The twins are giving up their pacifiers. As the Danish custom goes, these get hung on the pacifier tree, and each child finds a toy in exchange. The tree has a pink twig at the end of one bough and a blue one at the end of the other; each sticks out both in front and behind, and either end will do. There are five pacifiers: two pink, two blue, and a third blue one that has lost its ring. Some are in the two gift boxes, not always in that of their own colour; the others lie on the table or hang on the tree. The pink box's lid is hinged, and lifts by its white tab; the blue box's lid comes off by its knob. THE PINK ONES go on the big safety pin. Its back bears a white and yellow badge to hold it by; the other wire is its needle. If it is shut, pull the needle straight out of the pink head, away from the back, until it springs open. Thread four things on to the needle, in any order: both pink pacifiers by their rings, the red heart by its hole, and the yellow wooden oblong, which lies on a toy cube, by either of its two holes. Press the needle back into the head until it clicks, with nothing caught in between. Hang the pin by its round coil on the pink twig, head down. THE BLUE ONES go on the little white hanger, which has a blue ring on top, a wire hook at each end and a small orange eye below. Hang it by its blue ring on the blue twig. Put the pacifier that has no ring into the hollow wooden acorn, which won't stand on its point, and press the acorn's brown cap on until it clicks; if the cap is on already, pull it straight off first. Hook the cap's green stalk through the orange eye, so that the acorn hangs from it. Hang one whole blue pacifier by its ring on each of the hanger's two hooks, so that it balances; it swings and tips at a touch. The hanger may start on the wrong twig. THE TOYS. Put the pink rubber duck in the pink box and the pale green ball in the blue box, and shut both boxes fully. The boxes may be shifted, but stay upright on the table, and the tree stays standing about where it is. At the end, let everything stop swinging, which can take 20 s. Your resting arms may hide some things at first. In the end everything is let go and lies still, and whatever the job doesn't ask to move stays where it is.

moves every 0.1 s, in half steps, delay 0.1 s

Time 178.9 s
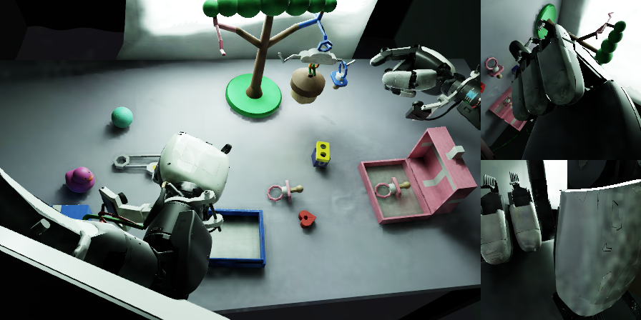C556 R588643407400491497506468405053 L495644328523596518522477595057

L459512476495530526500
L457514479495528526500
L460512482497530524500
L461514483495530523500
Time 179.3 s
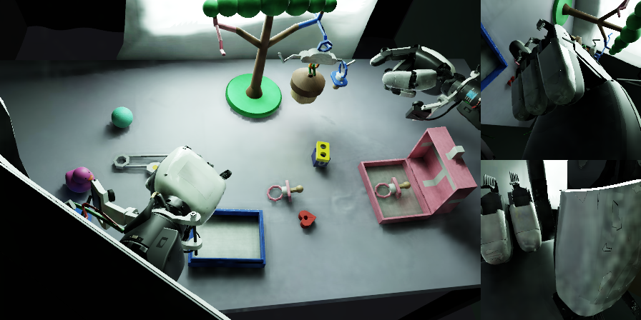C556 R588643407400491497506468405053 L490647323512599511547484587057

L461514483494532521500
L461512486494532521500
L459512489494532521500
L461512489494532519500
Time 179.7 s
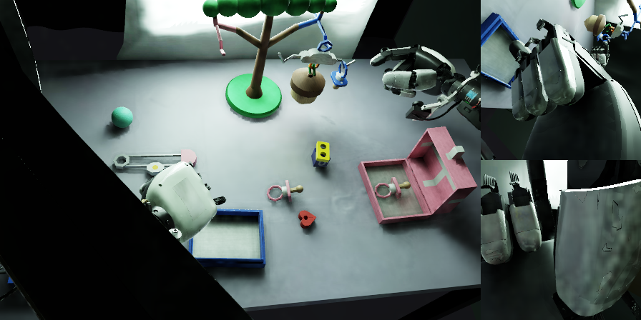C556 R588643407400491497506468405053 L486649319502600506568494573057

L459514489494532519500
L461514489492532517500
L461514489492532517500
L460514490492534517500
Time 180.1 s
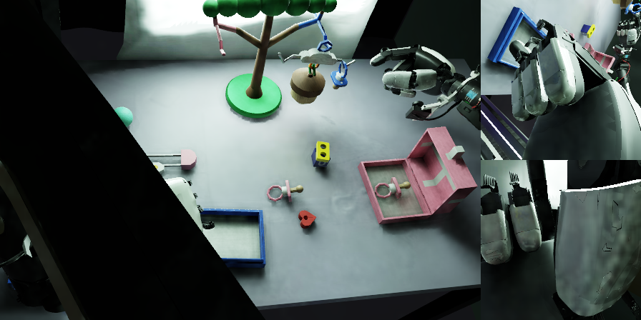C556 R588643407400491497506468405053 L480652315492600502584506554057

L461516489492534514500
L461516492492534514500
L463520490492534512500
L466522493492532509500
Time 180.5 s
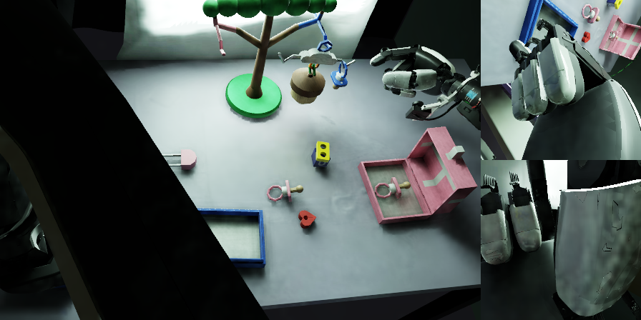C556 R588643407400491497506468405053 L474655312482598499595517527057

L476516497495518506500
L485516502499508504500
L490520499499506501500
L493520496497506500500
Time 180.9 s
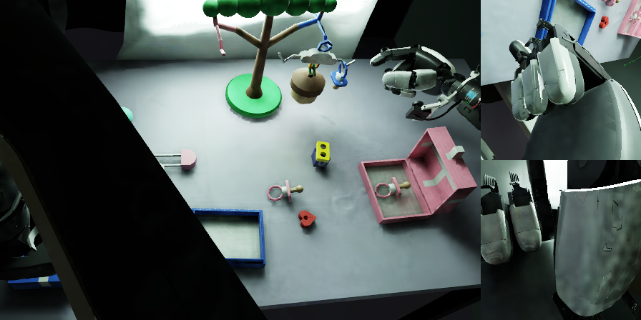C556 R588643407400491497506468405053 L470658311479598498596521517057

L494520495497506500500
L494518497
L494518497499504501500
L496518496499506501500
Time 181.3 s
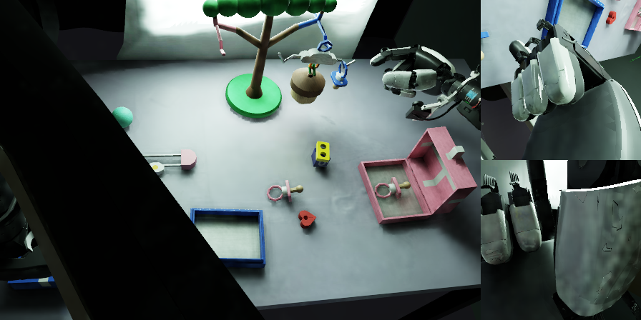C556 R588643407400491497506468405053 L469661310479598498597522513057

L497512497
L499506499
hold
hold
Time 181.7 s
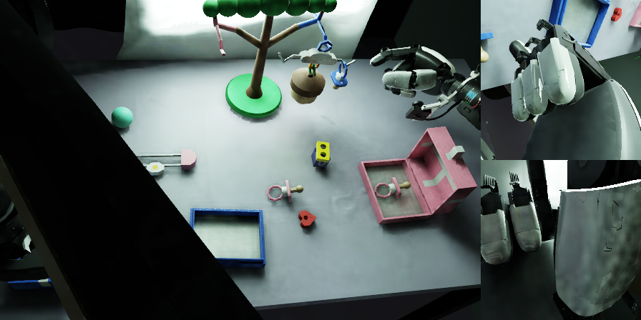C556 R588643407400491497506468405053 L469662310478598498597522511057

hold
L497524500
L496546499
L496552496
L500546494
L503526497499500499460
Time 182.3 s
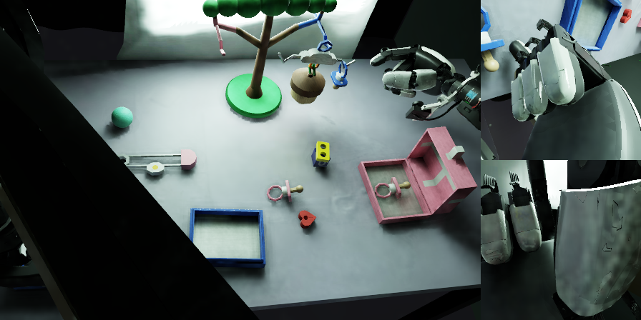C556 R588643407400491497506468405053 L467669310478597498597523510057

L503512497499500499460
L499506499499498501460
L500502500499498501465
L499502499499498501465
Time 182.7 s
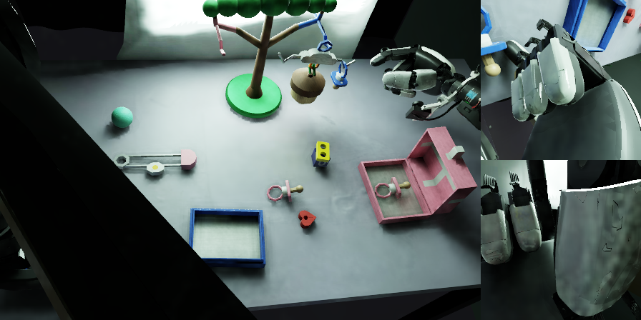C556 R588643407400491497506468405053 L468671310478598498597522510040

L499504499499500501465
L504472504501502501490
L512440511506502500490
L530424536520510496490
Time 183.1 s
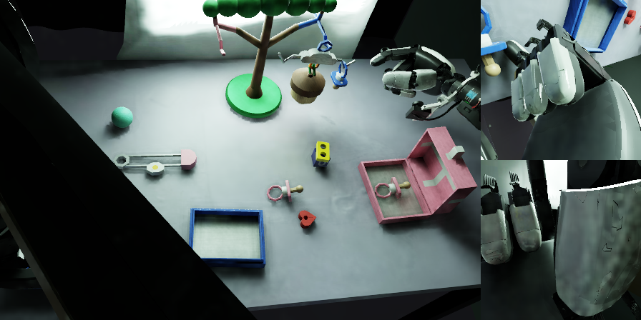C556 R588643407400491497506468405053 L468669310477597498597523510040

L543422562532516495490
L548438566532516495490
L545456561530516495490
L537468554525512496490
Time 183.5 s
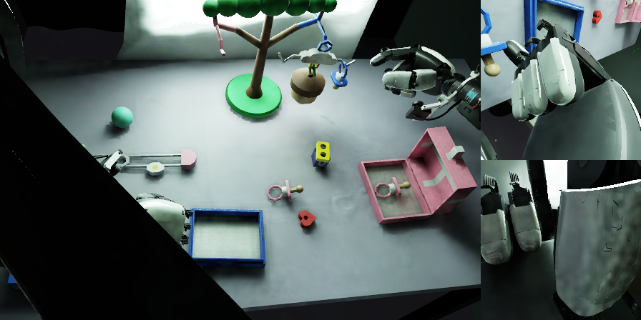C556 R588643407400491497506468405053 L476657320481597518598518504040

L539472552523512496490
L542472555524514495490
L540474554524512495490
L539474555524512495490
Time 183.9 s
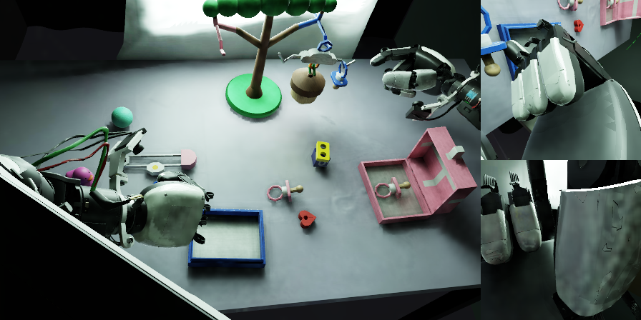C556 R588643407400491497506468405053 L485652332486592537599516498040

L543474556525512493490
L540476554525512493490
L539478552524512495490
L542478555524514495490
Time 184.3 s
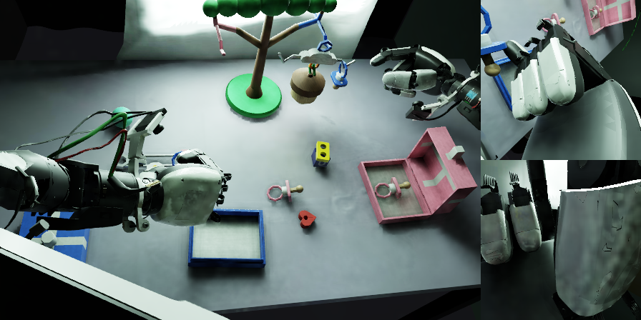C556 R588643407400491497506468405053 L491648341492586551599514492040

L542478552522512494490
L540476554522512494490
L544476555525514493490
L542478552524512495490
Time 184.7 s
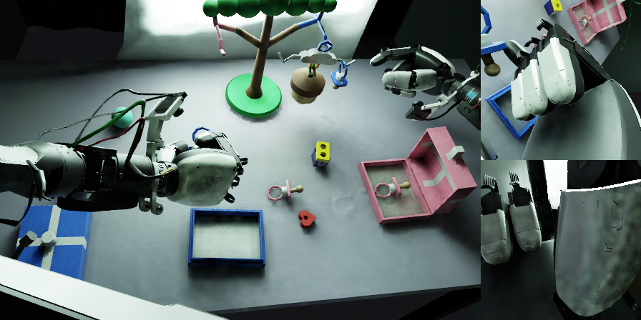C556 R588643407400491497506468405053 L499643351499576565598514485040

L542480552521512495490
L544476555524514495490
L542478552522514494490
L542478552522514494490
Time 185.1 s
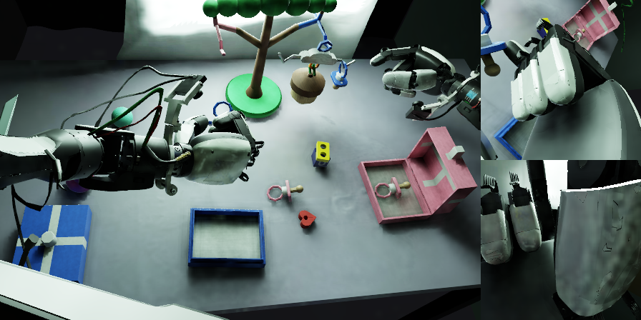C556 R588643407400491497506468405053 L506639362506565576597515480040

L546478556525516493490
L544478552522514494490
L544480552522514494490
L546478556525514493490
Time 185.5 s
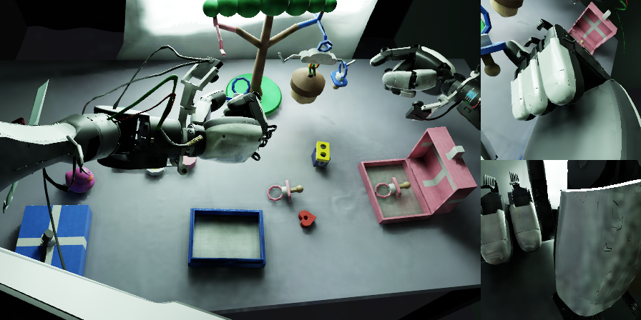C556 R588643407400491497506468405053 L513635372515551585595516473040

L543482554522514494490
L540488551520514494490
L536494547518512495490
L531496543515510495490
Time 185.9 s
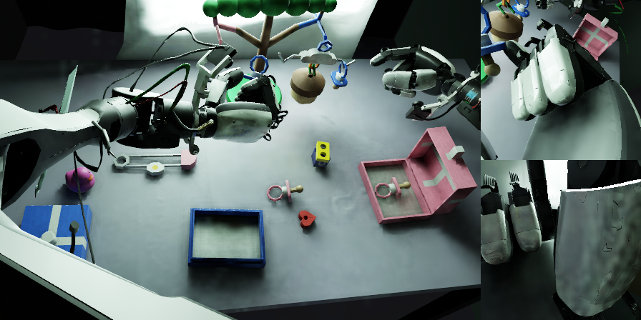C556 R588643407400491497506468405053 L520632383524537590593518468040

L528498534513510498490
L519496523508506497490
L515500519
L510504515
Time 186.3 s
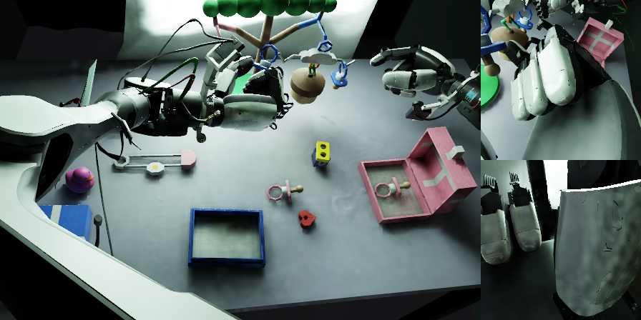C556 R588643407400491497506468405053 L524632389528530591592519466040

L509504514
L508504512
L506502514
L508502512
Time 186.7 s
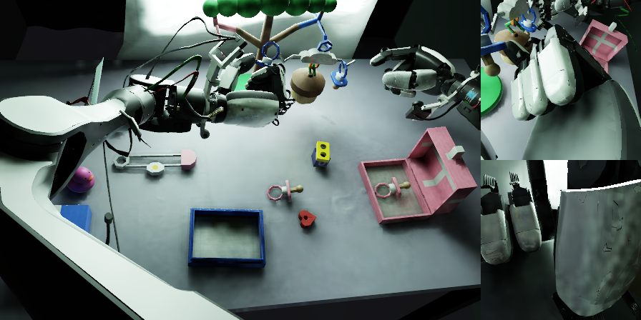C556 R588643407400491497506468405053 L525633392528529591592519466040

L506502511
L504500507
hold
hold
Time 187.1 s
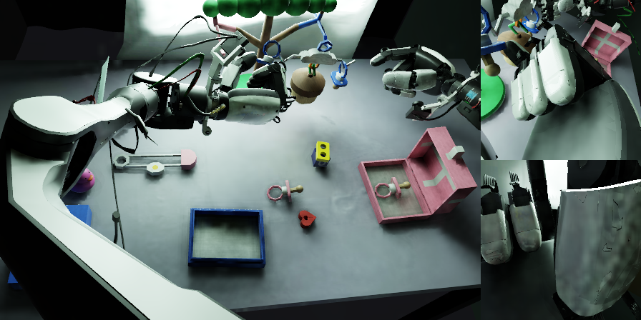C556 R588643407400491497506468405053 L526634394528529591592519466040

hold
hold
hold
hold
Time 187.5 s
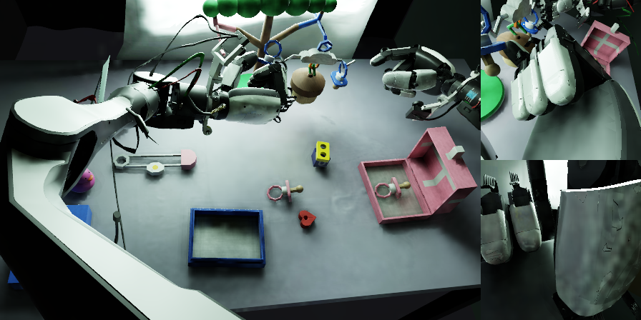C556 R588643407400491497506468405053 L526634394529529591592519465040

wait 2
L510508495503508491490
L518516492505514483490
L521530495501510490490
L523536496497506497490
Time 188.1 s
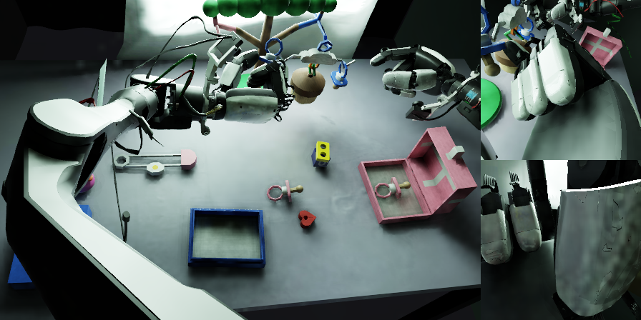C556 R588643407400491497506468405053 L527634394534524591591513462040

L518526498
L513518498
L508518500
L508516500
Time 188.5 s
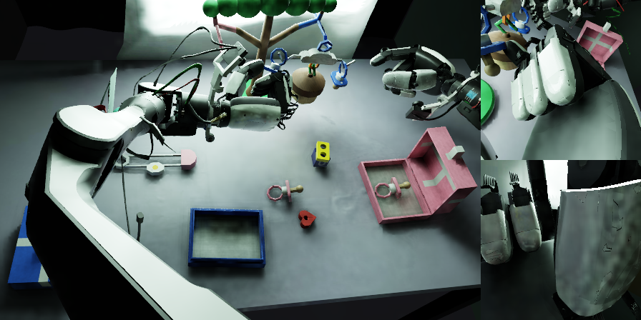C556 R588643407400491497506468405053 L530638394537525590591512460040

L507518498
L508518497
L506514497
L504508498500500500525
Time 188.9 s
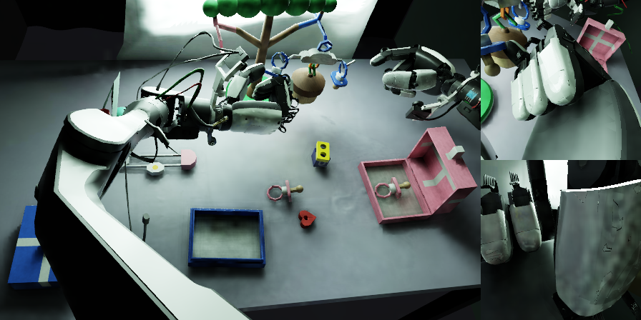C556 R588643407400491497506468405053 L531641394537525590591512459040

L501504499500500500525
L500504500500500500518
L500504500500500500511
L501504499500500500508
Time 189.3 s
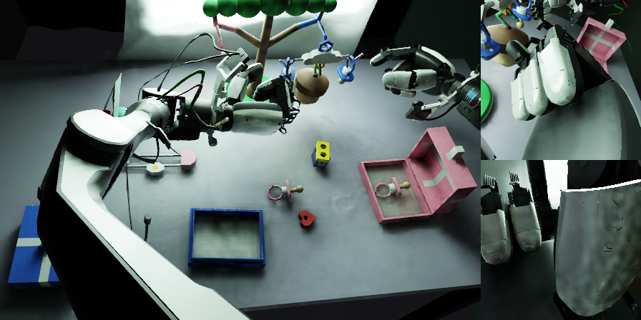C556 R588643407400491497506468405053 L531641394537525590591512460050

L503502497500500500506
L501502499500500500505
L499502499500500500505
hold
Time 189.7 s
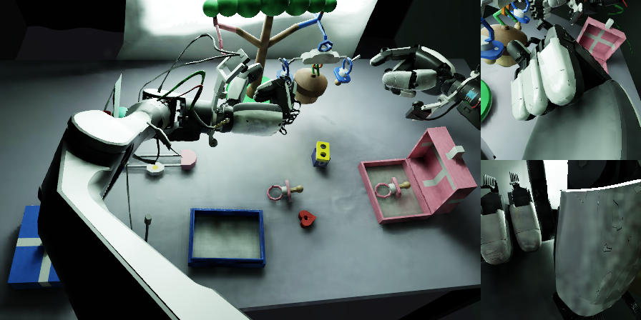C556 R588643407400491497506468405053 L531641393537525590591512459053

hold
hold
hold
hold
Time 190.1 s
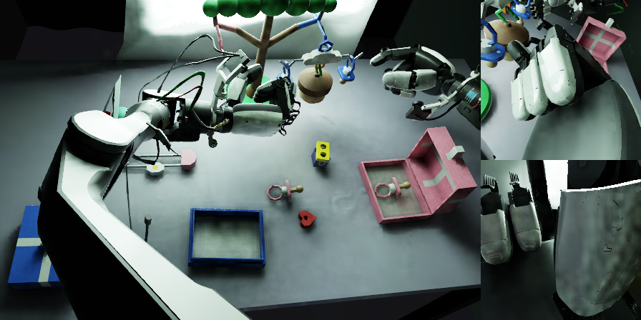C556 R588643407400491497506468405053 L531641393537525590591512459053

hold
hold
hold
hold
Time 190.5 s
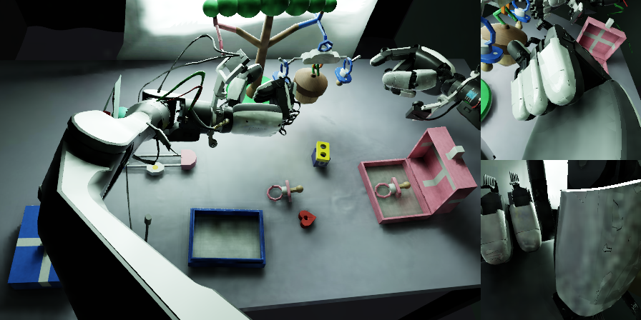C556 R588643407400491497506468405053 L531641393537525590591512459053

hold
hold
hold
hold
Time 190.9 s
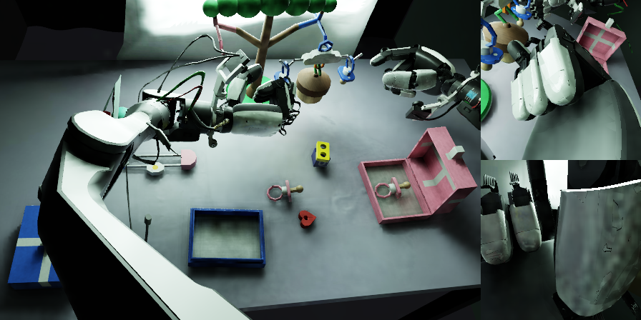C556 R588643407400491497506468405053 L531641393537525590591512459053

hold
hold
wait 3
L495492473
L487486447
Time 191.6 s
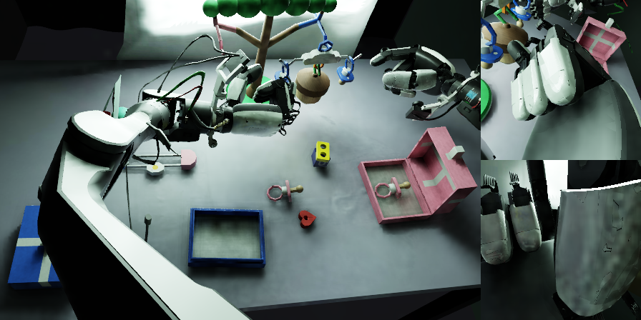C556 R588643407400491497506468405053 L531641393536524590591512461053

L482482426
L475482427
L471488454491488495495
L469498477483476489495
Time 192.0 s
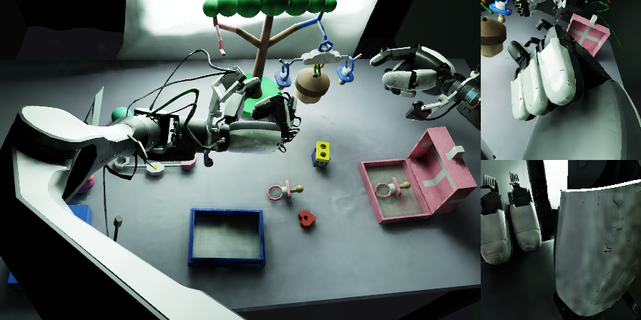C556 R588643407400491497506468405053 L529639381536524590591510461053

L474506484481474488500
L479510481481476488500
L481510482480474487500
L482508484478474485500
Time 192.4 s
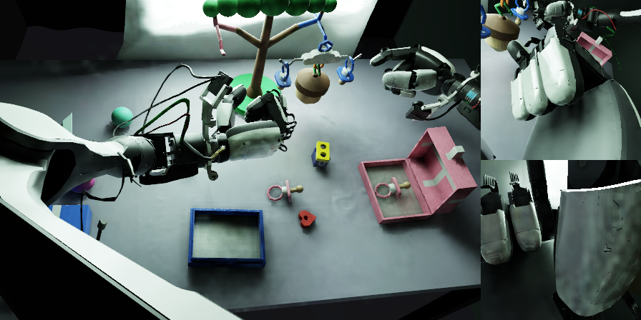C556 R588643407400491497506468405053 L523639379521533592598496479053

L484508482480476484500
L484508482481476485500
L484508482480476487500
L487506482481476485500
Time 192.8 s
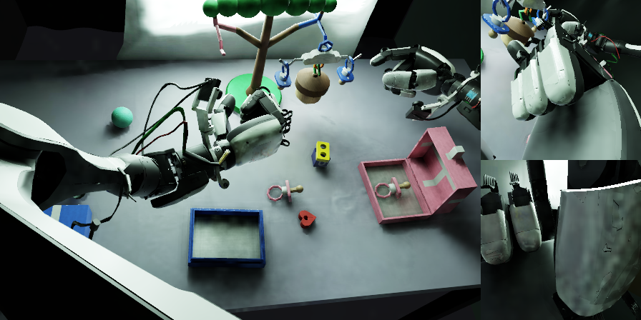C556 R588643407400491497506468405053 L519641377507544589599483501053

L485506484481474485500
L487508485480474484500
L488506483480476484500
L488504483482476484500
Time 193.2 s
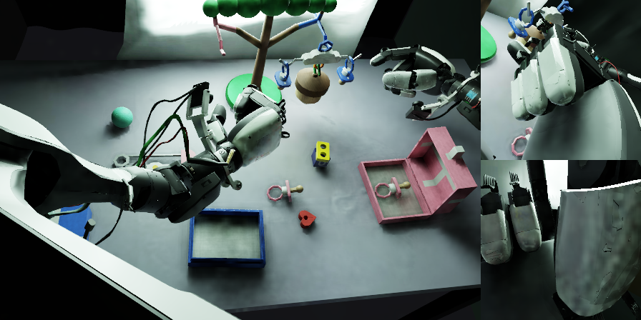C556 R588643407400491497506468405053 L514642376494556583594474524053

L487502485482476484500
L488502486481476482500
L490500488482476484500
L488500489482476484500
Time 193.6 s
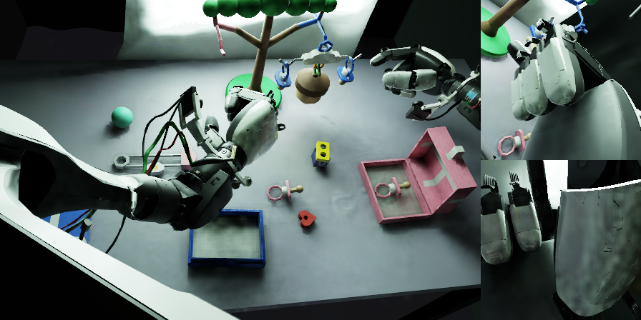C556 R588643407400491497506468405054 L509644373486568572583469546053

L490500488481476482500
L488498489482474484500
L488498492484474482500
L488498492484476482500
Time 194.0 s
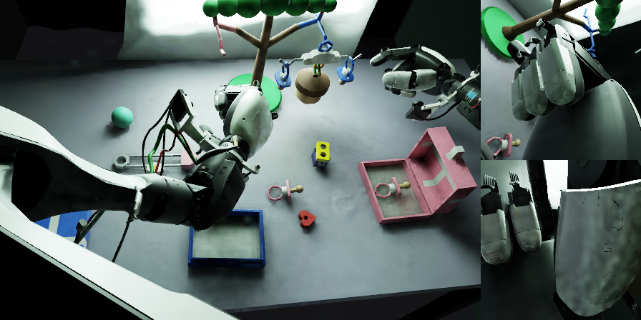C556 R588643407400491497506468405054 L505646371481579558568469566053

L488498492485476484500
L487496493485474484500
L486496495484474482500
L486496495484474482500
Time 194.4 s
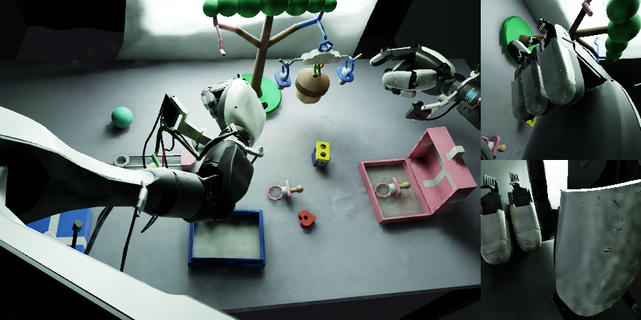C556 R588643407400491497506468405054 L501648369481588542550472582053

L484496496485474484500
L484498496485474484500
L483498498485474484500
L482498499485472484500
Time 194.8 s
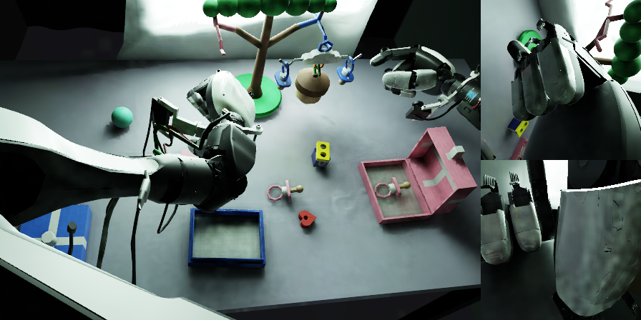C556 R588643407400491497506468405054 L497649367485595526530479593053

L482498499485472484500
L482498502487472485500
L480500504485472486500
L480504504484472485500
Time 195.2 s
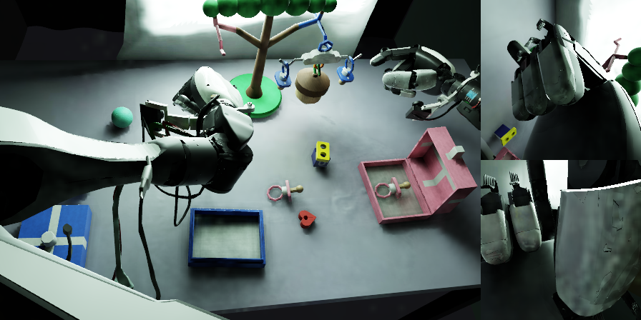C556 R588643407400491497506468405054 L493651365493599508505492600053

L486506506491480489500
L492508509498490496500
L497512503498496496500
L499514501498496496500
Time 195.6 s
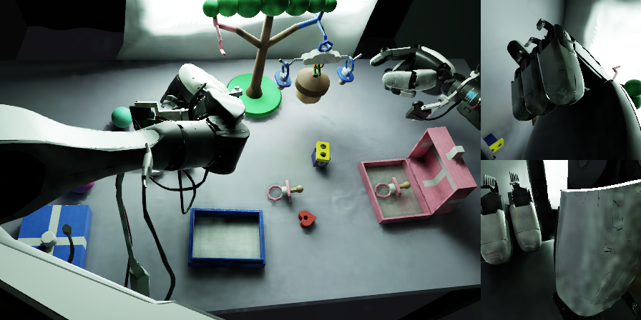C556 R588643407400491497506468405054 L490652366497600504496496600053

L496516499497496497500
L496516499497496497500
L497512500
L499506501
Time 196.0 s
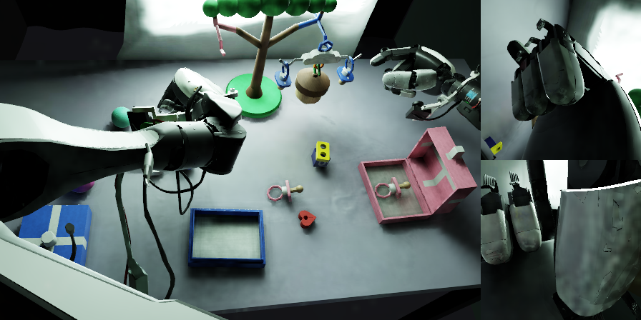C556 R588643407400491497506468405054 L490655366499600502493498600053

hold
hold
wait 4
R495480506496508510475 L501528501
R491460513492518523475 L503556500
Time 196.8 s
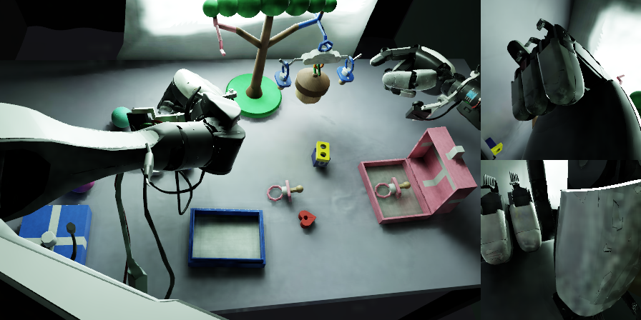C556 R588643408401490498505468405052 L489656366500600503492497600053

R489450512487522529484 L501572496496498502500
R491444513484522529495 L504574496
R492444512483520528500 L504560498
R492442512483518528500 L504550498
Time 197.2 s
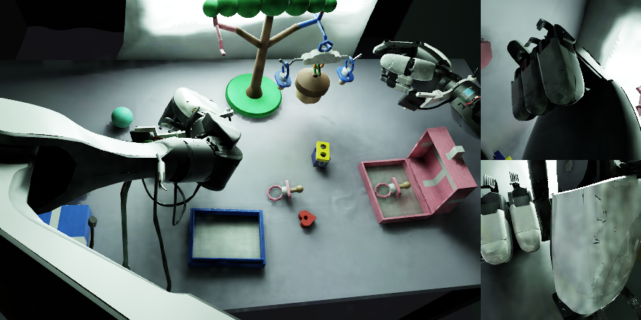C556 R586634411405472515497460408034 L490668366500600502491498600053

R489440509481518529500 L503528500500502500460
R486438509480518530500 L503510500500500500460
R486440501478512529500 L503474500500500500462
R486444492480508528500 L504446498500498497469
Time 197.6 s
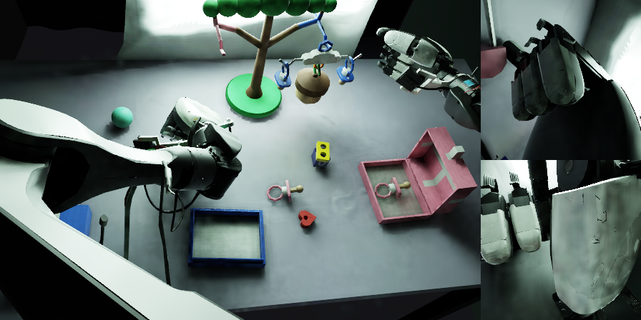C556 R584624413416457532495447416034 L490673365500600501492499600036

R489450479477506525500 L513434501505492483469
R487454466473504526500 L512432505507486471469
R489464457471500525500 L511440502506484467490
R490472449470498524500 L514444502507484469490
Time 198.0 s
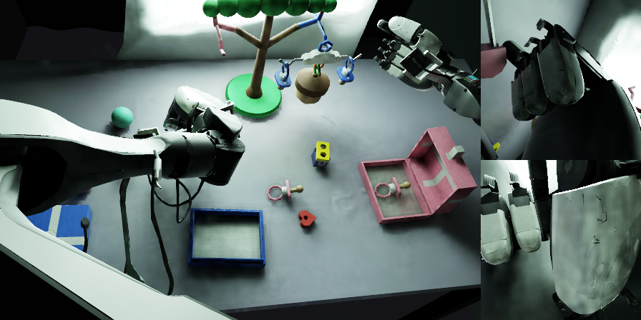C556 R581617409426449544503432426034 L494663365515599502485500599036

R495484446468498520500 L518448501507484469490
R495488444468496520500 L524450498506484467490
R496490442468496520500 L525452496505484469490
R496492442468496520500 L527454498505484469490
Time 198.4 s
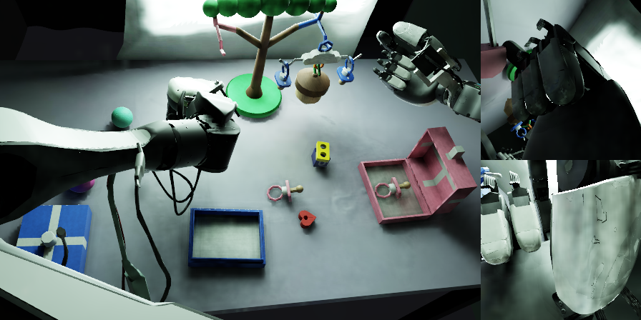C556 R578615398434450556517417446034 L500653364540591509472503596036

R498492441467496518500 L528456499506486467490
R498494441468496517500 L530456498507486469490
R498492441468498517500 L528458496506484470490
R496494439468498517500 L532460495505484469490
